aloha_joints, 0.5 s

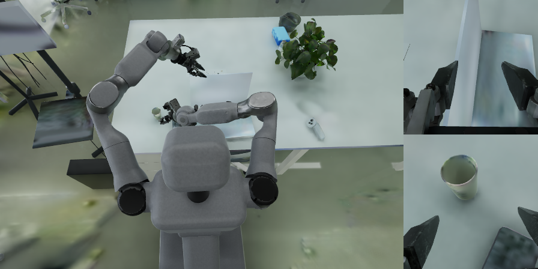R joints -150 -76 101 94 123 -16 41, 538 176 89, 49 44 -75, 62 -79 -6, 88. L joints 127 72 -92 -55 -83 23 60, 639 -49 329, 8 -70 -71, -99 -16 5, 50. Camera -164 -6 1192, 46 -2 -89, -4 -100 0
[2.214, 1.253, -1.613, -0.957, -1.453, 0.409, 1.045, 0.56, -2.610, -1.320, 1.760, 1.638, 2.142, -0.283, 0.711, 1.00]

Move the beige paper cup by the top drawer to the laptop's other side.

[2.214, 1.253, -1.613, -0.957, -1.453, 0.409, 1.045, 0.56, -2.611, -1.295, 1.706, 1.593, 1.926, -0.276, 0.468, 1.00]
